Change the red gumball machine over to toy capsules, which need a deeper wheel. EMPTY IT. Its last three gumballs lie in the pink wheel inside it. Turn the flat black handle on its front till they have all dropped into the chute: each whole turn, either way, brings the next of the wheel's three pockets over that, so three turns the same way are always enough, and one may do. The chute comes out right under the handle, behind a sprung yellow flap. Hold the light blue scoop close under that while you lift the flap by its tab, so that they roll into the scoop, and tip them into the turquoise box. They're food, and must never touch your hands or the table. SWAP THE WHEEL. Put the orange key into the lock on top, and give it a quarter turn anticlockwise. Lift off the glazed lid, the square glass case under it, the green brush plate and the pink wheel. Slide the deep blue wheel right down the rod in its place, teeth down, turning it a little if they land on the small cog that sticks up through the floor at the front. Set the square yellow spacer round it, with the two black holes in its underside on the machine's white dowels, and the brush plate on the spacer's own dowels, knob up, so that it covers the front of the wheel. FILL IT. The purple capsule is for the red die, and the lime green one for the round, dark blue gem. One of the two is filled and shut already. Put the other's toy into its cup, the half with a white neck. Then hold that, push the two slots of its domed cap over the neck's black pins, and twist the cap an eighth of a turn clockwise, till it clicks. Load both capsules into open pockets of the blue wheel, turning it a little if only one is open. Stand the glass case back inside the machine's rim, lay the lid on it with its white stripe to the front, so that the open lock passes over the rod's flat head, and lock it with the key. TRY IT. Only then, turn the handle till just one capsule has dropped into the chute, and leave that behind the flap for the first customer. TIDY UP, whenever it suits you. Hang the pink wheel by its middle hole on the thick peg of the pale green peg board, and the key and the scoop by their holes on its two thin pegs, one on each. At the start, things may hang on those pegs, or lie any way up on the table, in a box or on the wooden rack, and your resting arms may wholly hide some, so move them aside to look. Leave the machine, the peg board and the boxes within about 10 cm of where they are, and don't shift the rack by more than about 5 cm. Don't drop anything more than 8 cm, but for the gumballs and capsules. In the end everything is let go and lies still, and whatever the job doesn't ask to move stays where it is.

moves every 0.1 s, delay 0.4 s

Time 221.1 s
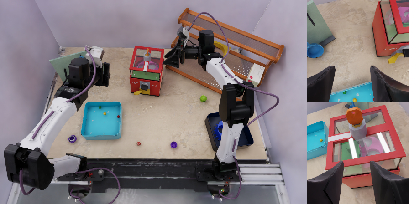C562 R520682404406523527532522592044 L454680388525543587596502472058

R588527453474549475500 L561497529500502498500
R589526450474549475500 L551498525500501498500
R585523451476547477500 L533500515
R581520453478545478500 L521501510499500499500
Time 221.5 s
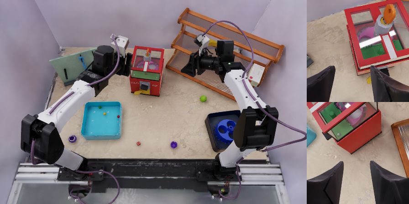C562 R541684394430547553568524569044 L475678398534541585592502462058

R569518460482538482500 L511504503
R558515466485532485500 L506506500
R541510476490523489500 L504508498
R528505484494516493500 L504508498
